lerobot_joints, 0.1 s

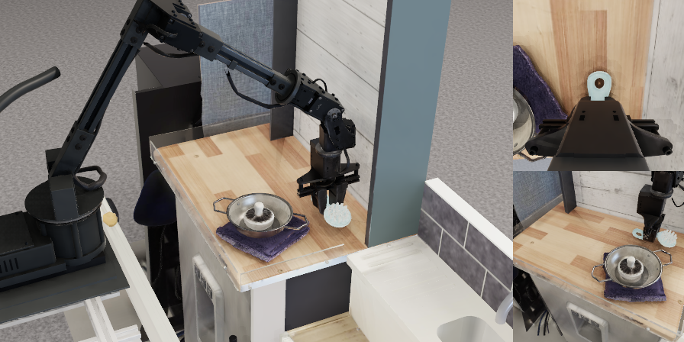R joints -8 32 3 3 53 -99, 382 -55 27, 4 0 -100, 100 -2 4, 19. Camera -119 -914 716, 34 77 -54, 91 -40 0
{"j1.pos": -8.0, "j2.pos": 32.3, "j3.pos": 2.8, "j4.pos": 2.7, "j5.pos": 53.3, "j6.pos": -99.4, "grip.pos": 34}

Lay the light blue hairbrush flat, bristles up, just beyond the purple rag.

{"j1.pos": -7.9, "j2.pos": 33.7, "j3.pos": 2.7, "j4.pos": 2.6, "j5.pos": 53.3, "j6.pos": -99.3, "grip.pos": 0}
